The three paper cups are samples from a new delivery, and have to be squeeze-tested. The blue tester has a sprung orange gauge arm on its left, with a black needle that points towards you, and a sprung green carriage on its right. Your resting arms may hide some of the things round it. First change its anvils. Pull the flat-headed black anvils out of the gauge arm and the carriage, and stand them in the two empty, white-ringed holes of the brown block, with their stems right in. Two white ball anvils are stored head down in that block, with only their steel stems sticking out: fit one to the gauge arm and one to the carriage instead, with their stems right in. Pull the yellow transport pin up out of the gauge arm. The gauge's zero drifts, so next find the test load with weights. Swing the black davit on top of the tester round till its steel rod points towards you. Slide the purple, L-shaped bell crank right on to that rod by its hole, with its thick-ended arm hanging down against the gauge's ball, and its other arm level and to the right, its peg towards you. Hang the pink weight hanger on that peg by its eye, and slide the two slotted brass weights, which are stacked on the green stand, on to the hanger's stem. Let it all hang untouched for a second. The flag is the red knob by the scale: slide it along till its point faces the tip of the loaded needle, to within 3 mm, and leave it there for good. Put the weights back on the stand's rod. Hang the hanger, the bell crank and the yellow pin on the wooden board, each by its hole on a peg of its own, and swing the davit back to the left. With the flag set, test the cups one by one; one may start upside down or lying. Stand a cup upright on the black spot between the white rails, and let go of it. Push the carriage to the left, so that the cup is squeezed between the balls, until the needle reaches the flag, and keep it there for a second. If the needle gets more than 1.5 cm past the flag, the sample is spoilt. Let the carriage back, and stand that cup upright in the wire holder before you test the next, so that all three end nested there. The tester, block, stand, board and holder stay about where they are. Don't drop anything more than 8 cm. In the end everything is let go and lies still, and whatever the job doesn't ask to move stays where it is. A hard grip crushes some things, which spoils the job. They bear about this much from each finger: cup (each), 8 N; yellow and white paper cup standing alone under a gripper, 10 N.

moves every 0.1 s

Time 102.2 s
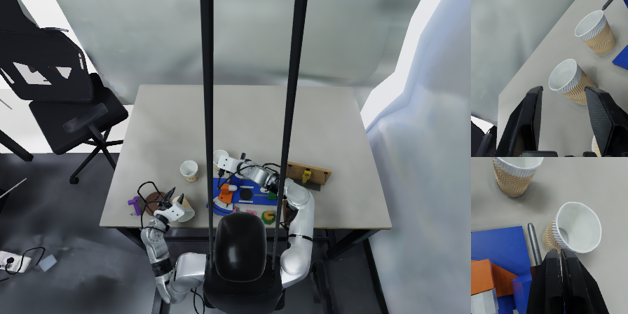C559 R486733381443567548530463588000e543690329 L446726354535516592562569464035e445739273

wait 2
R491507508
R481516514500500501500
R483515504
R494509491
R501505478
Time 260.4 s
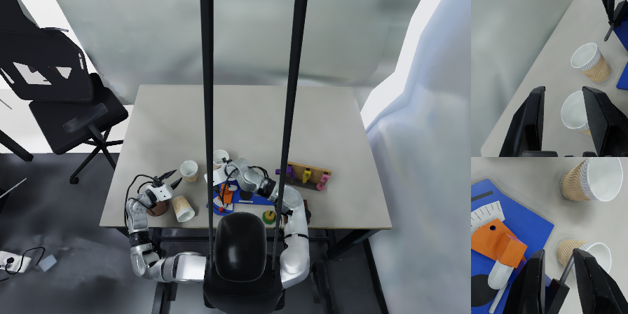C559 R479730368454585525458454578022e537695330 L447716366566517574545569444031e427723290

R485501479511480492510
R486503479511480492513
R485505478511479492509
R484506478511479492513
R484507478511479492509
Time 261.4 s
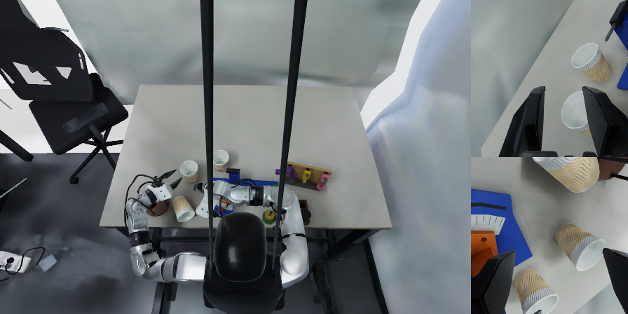C559 R466733353458585530416451522069e531692330 L447716366565516574546569444031e427723290

R486513480511480492509
R486515480511480492510
R486515480511480492506
R487516480511481492500
R488517481511481492500
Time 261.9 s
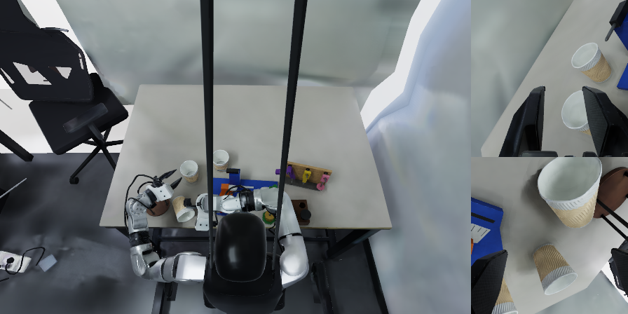C559 R459738345458585532409459488080e525692329 L447716366565516574546569444031e427723290

R488518482511482492500
R490517485510484493500
R493515490508488495500
R495513493505491496500
R496512493504493496500
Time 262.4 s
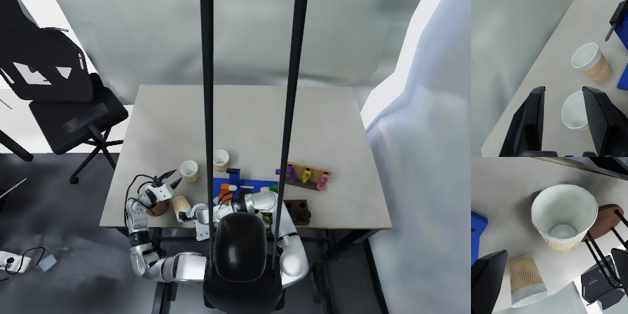C559 R455744340457583534412469464080e520692327 L447716366565516574546569444031e427723290

R497511494503494496500
R498510495503495497500
R498509496503495497500
R498509495503496497500
R498509495502496497500
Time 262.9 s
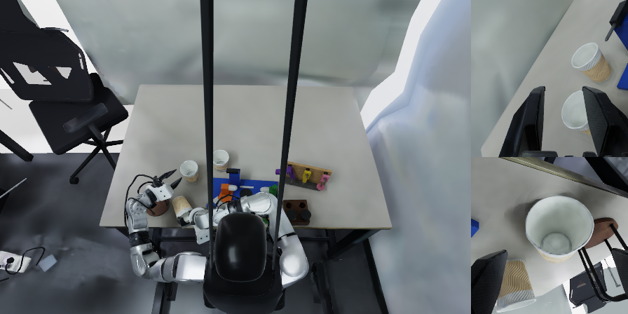C559 R453746337457583535414475456080e517693326 L447716366565516574546569444031e427723290

R500507497501498498500
R501505499
R501503499
R501503499
R501503499
R501503499
R501503499
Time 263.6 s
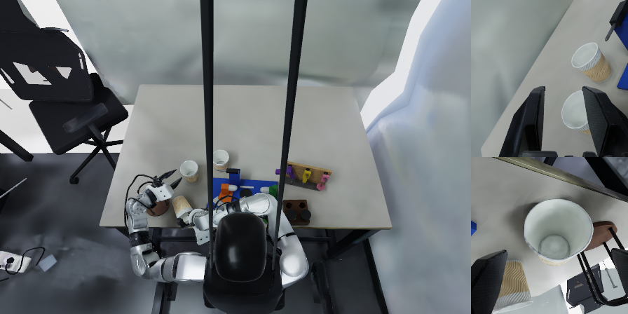C559 R452747337457583536415476454080e516693326 L447716366565516574546569444031e427723290

R501503499
R502502499
R501502499
hold
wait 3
R495509503
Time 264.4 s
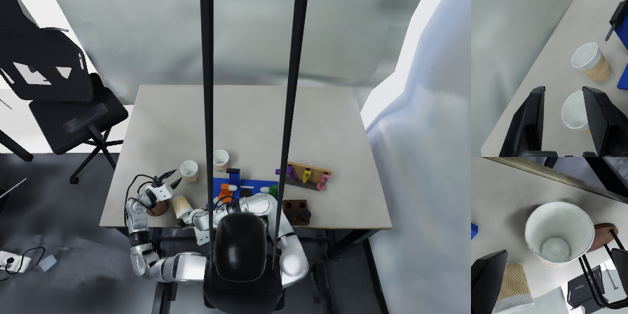C559 R453748337458583535414476454080e516694326 L447716366565516574546569444031e427723290

R491516507
R489518510
R493512511501501501500
R494510509
R495509507
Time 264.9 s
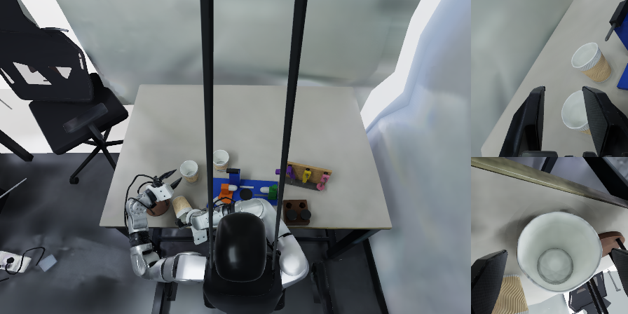C559 R449755339457584535414475455080e512698323 L447716366565516574546569444031e427723290

R495509506
R496508507
R497507506
R498504505
R498504504
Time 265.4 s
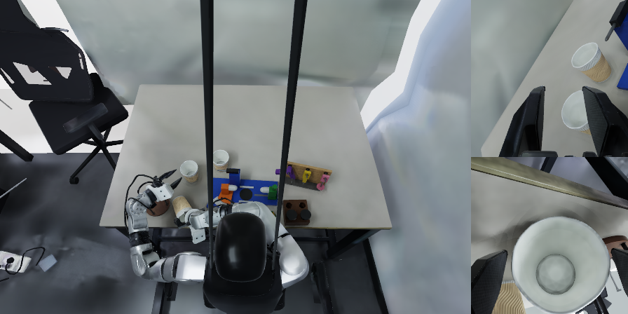C559 R447758341457583535414475456080e510700322 L447716366565516574546569444031e427723290

R498505504
R499503503
R501500503
R501499501501500499495
R501499501501500499495
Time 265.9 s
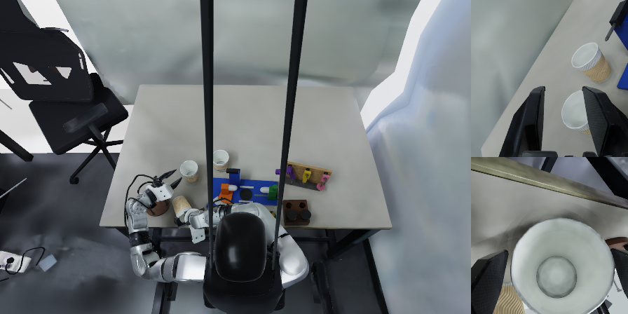C559 R447759341458584535414475456077e509701321 L447716366565516574546569444031e427723290

R500499502501500500495
R499499501501500500495
hold
hold
R500499502
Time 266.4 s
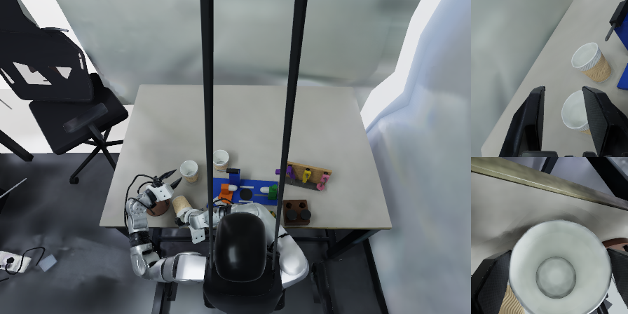C559 R447759341458584535414475456072e509701321 L447716366565516574546569444031e427723290

hold
hold
R500499501501500500495
R500500501501500500495
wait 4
R500500499500500500495
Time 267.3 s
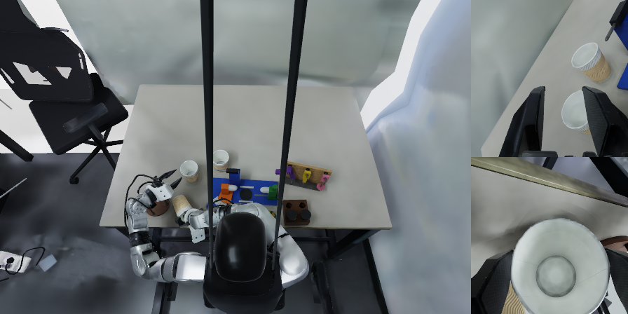C559 R447758342458583536414476456068e509701321 L447716366565516574546569444031e427723290

R500500499500500500495
hold
hold
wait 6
R501491500
R500482500
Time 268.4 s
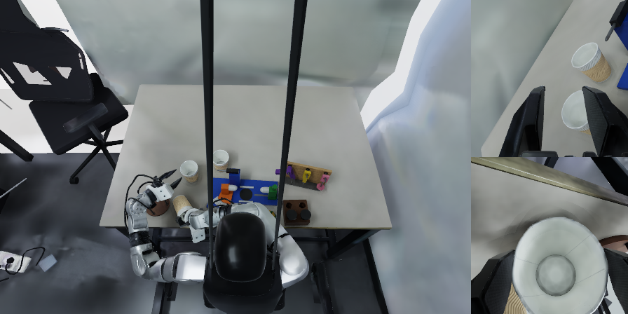C559 R447757342458583537414477455066e510700321 L447716366565516574546569444031e427723290

R499474498
R499473498
R499473497
R498473497
R511463494495503502500
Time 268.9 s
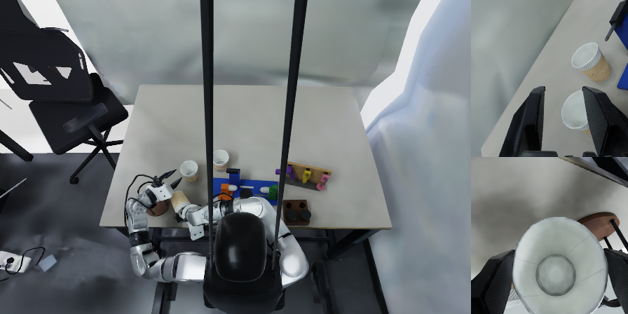C559 R448745342459583537414477455066e512693324 L447716366565516574546569444031e427723290

R523453491493506504500
R529453491488510506500
R525461487485512508500
R521470491483514508500
R519475495483515508500
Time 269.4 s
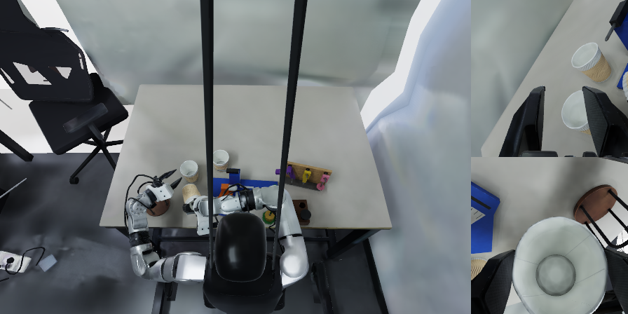C559 R460730340459585531409465476066e526686329 L447716366565516574546569444031e427723290

R516480497482515508500
R516481499483516509500
R515483499483516509500
R514484500483516509500
R512485501483516509500
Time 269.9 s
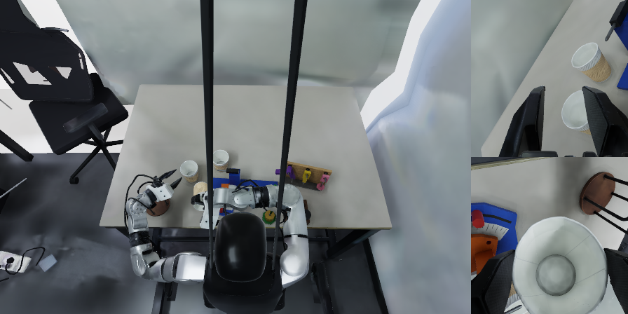C559 R468724340455587521412453508066e535687330 L447716366565516574546569444031e427723290

R512486502484516509500
R512487502484516509500
R513488502484516509500
R512488503484516509500
R512489503484516508500
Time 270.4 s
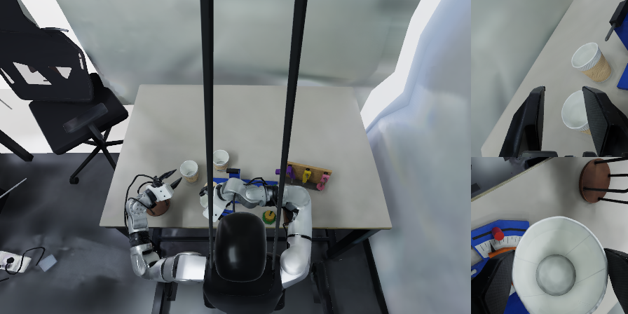C559 R474720342450585512424449539066e542690329 L447716366565516574546569444031e427723290

R511489504484515508500
R512490504484515509500
R512490505484516509500
R512491505484516509500
R512491506484516509500
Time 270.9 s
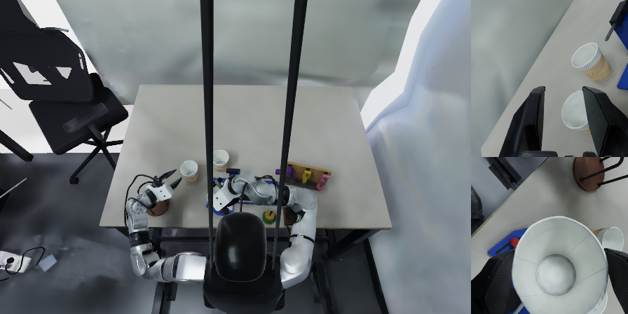C559 R480718343443582505442455568066e548693328 L447716366565516574546569444031e427723290

R512492508485516509500
R512492508485516509500
R512493508485516508500
R514494510484517508500
R514494511485517508500
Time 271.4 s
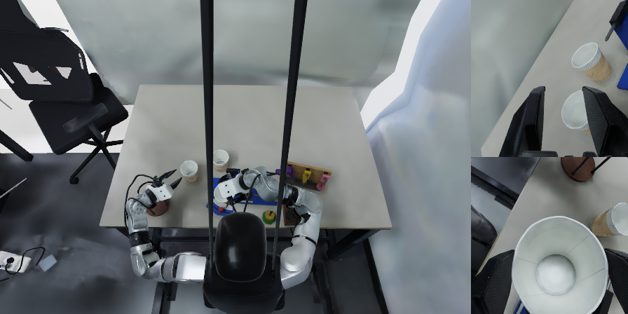C559 R486718346435576501465468588066e552697327 L447716366565516574546569444031e427723290

R515496513485517509500
R516496513485516509500
R518498515485516509500
R519498517485517508500
R522502521485517508500
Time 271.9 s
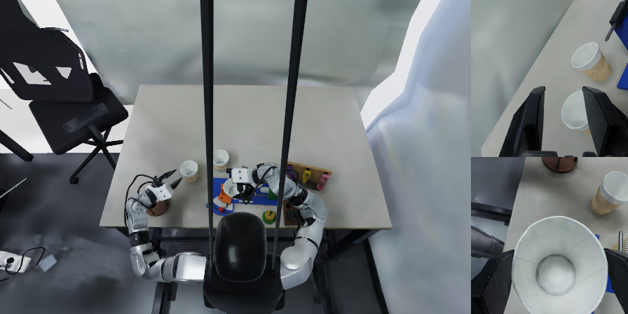C559 R494719352427569502491488599066e557701324 L447716366565516574546569444031e427723290

R525505525485517508500
R525512527489512507500
R522517527493507505500
R519518525497504503500
R513522518499503501500
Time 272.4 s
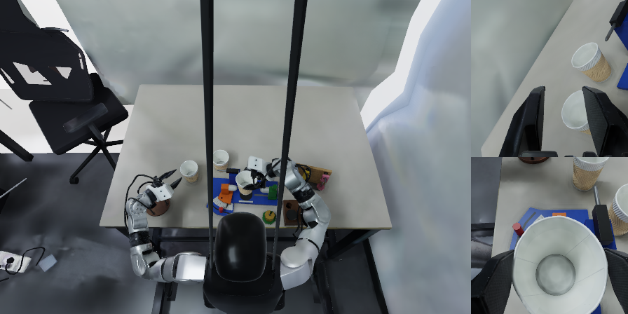C559 R504726362423563504507503600066e559705322 L447716366565516574546569444031e427723290

R505523508
R501520502
R499511502
R499508502
R498508501
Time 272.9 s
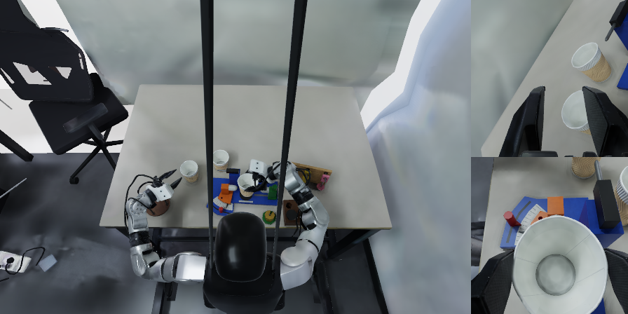C559 R505734363423563503507504600066e559709321 L447716366565516574546569444031e427723290

R499508501
R499507501
R499506501
R499506501
R498506501
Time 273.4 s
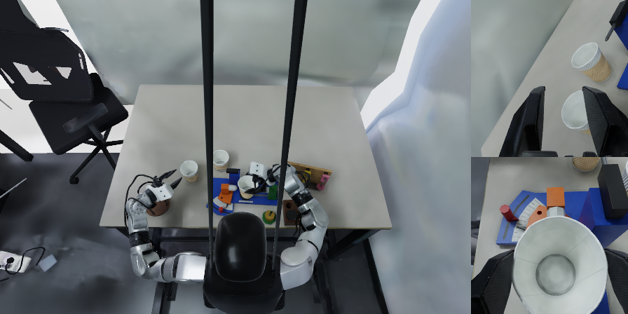C559 R505738363423563503507504600066e559711320 L447716366565516574546569444031e427723290

R498504501
R498501501
hold
R499498500
R499498500
R499498500
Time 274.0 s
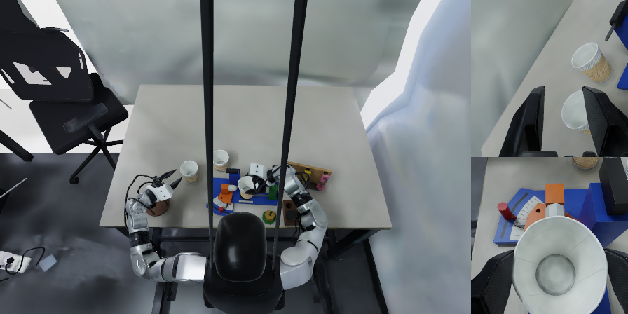C559 R505739363423563504508504600066e559712320 L447716366565516574546569444031e427723290

R498498500
R499498500
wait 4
R500502500
R500505500
R500507499
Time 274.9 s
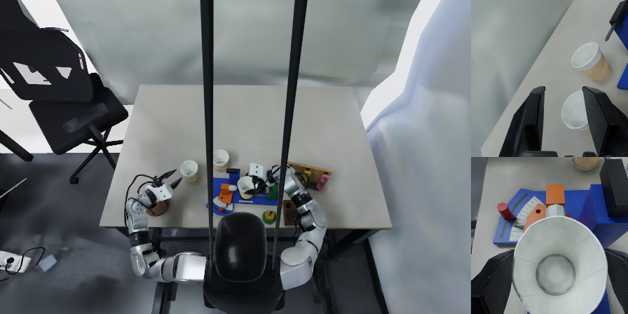C559 R505740363422563504507503600066e559712320 L447716366565516574546569444031e427723290

R499508499
R499509500
R499510500
R500511500
R500508499
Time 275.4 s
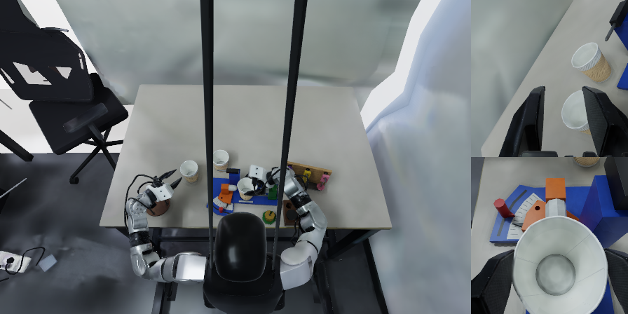C559 R505743363422562504507502600066e559714319 L447716366565516574546569444031e427723290

R500505500
R500503500
R500503499
R500502499
R500502499
R500502499
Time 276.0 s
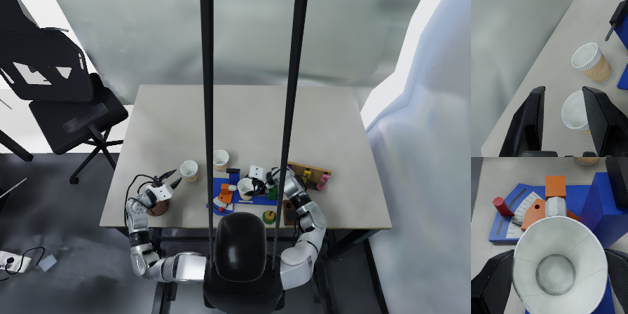C559 R505743363422563504507502600066e558714319 L447716366565516574546569444031e427723290

hold
hold
hold
R500501500500500500515
R500501500500500500515
R500500500500500501510
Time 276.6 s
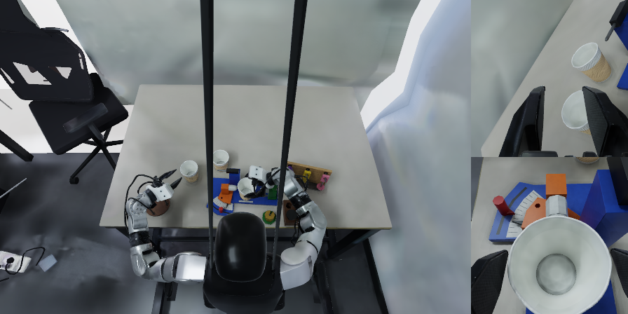C559 R505744363422563504507503600079e558714319 L447716366565516574546569444031e427723290

hold
hold
hold
hold
R509492500
R518484500
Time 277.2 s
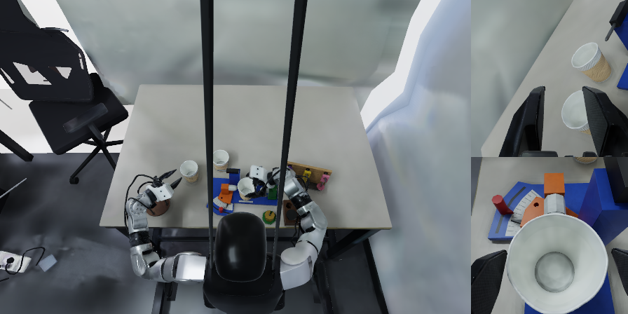C559 R507743364422563505508502600081e560713318 L447716366565516574546569444031e427723290

R524479499
R522477497
R520467488502501502495
R518458480504503504495
R523457475506505505495
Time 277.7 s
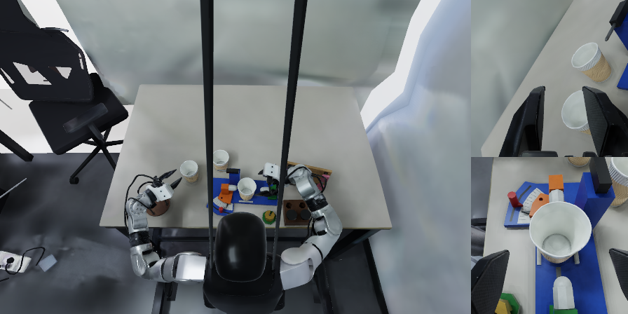C559 R518731359422562509511500599076e569709313 L447716366565516574546569444031e427723290

R527461475507506507495
R532480486509507506495
R533496496511506505495
R527504502510505503495
R524511509510504501495
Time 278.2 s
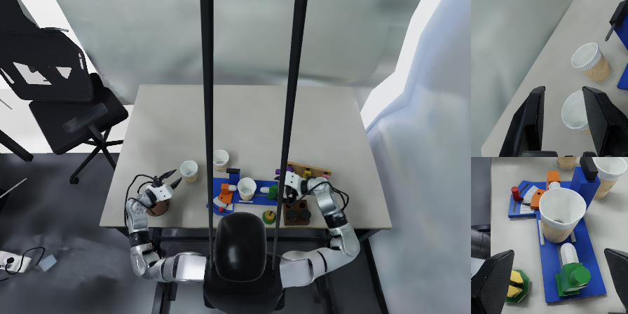C559 R531728354420555522520491597068e577709299 L447716366565516574546569444031e427723290

R521518513508504499495
R520524514506504499495
R514517509504503499495
R511516507502502499495
R509516506502502499495
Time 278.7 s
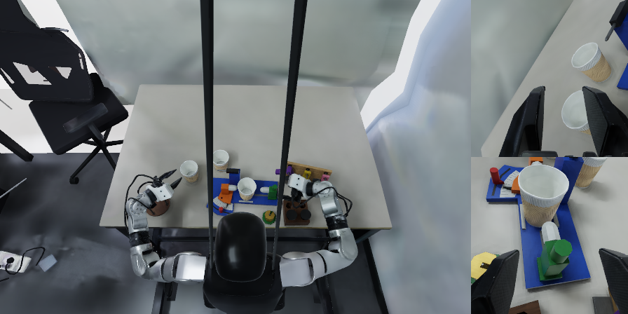C559 R537735358421553530525483595060e577713298 L447716366565516574546569444031e427723290

R508517506501502499495
R507515505501501498495
R507512504500501498495
R506510503500501499495
R505508503501501499495
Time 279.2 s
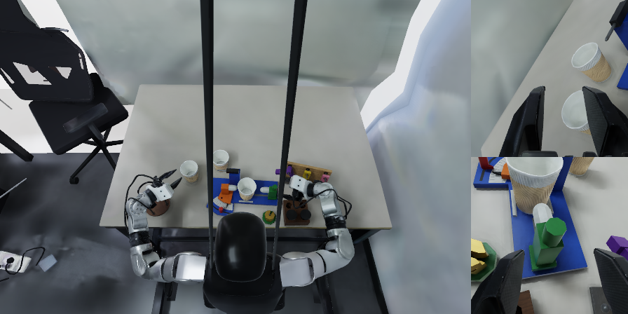C559 R539740360422554532526481595052e575715298 L447716366565516574546569444031e427723290

R504508503501500499495
R504509503500500499495
R503507502500500499495
R502504501500500500495
R501501500500500500495
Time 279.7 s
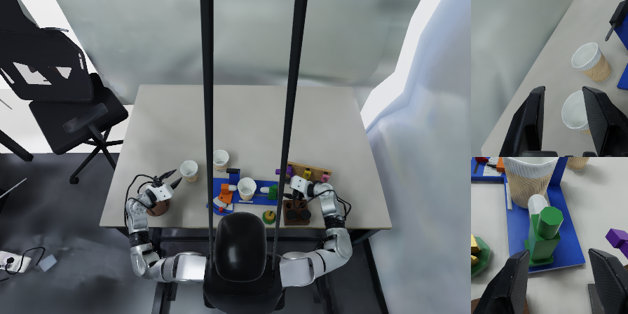C559 R540743361422554533527480594043e575716299 L447716366565516574546569444031e427723290

R501501499500500500495
R501500499500500499495
R501500499500500499495
R501500499499500499495
R501501499499500500495
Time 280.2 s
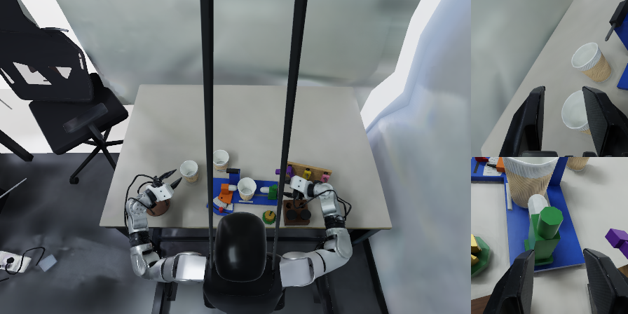C559 R540743361423554533526480594035e575716299 L447716366565516574546569444031e427723290

R500501499499500500495
R500500500500500500495
R500500500500500500495
R500500500500500500495
R500500500500500500495
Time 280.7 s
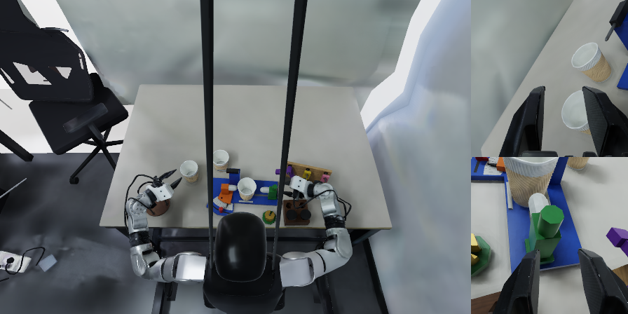C559 R540743361423554533526481595027e575716299 L447716366565516574546569444031e427723290

R500500500500500500495
R500500500500500500495
R500500500500500500495
R500500500500500500495
R500500500500500500495
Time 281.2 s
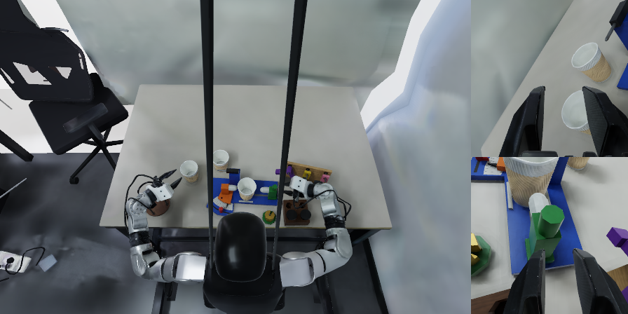C559 R540743361423554533526481595018e575716299 L447716366565516574546569444031e427723290

R500500500500500500495
R500500500500500500495
R500500500500500500495
R500500500500500500495
R500500500500500500495
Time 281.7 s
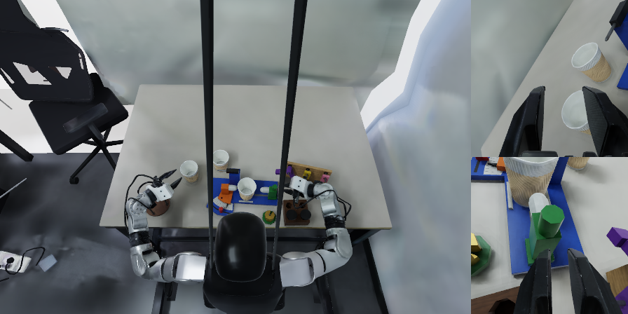C559 R540743361423554533526481595009e575716299 L447716366565516574546569444031e427723290

R500500500500500500495
R500500500500500500495
R500500500500500500495
hold
hold
R492499500
